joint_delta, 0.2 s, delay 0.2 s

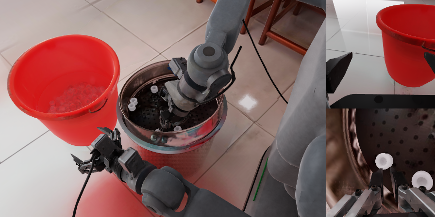R joints -168 -63 111 119 159 40 63, 356 56 323, 26 24 -93, -53 -77 -35, 12. L joints 78 -79 -31 -115 -11 25 6, 534 193 363, 94 -18 -29, -17 -98 4, 101. Camera 157 439 1078, 26 -51 -82, -89 -45 0

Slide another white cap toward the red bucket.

R517463507452497478566501
